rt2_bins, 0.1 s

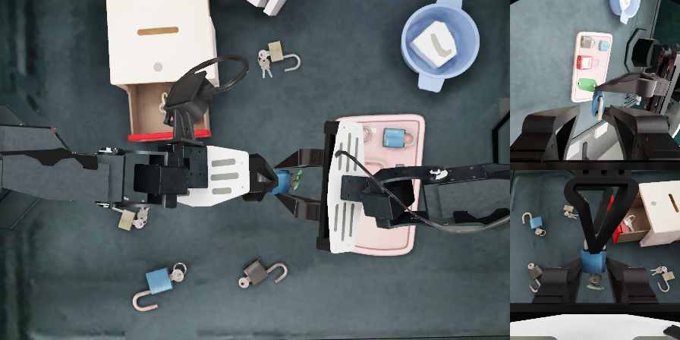R -31 -18 185, 6 70 -71, 100 -8 0, 29. L -30 12 202, -5 -70 -71, 7 -71 70, 36. Camera -2 16 869, -2 0 -100, -1 -100 0

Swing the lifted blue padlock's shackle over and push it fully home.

0 128 128 128 129 134 123 255 129 133 134 128 128 128 87
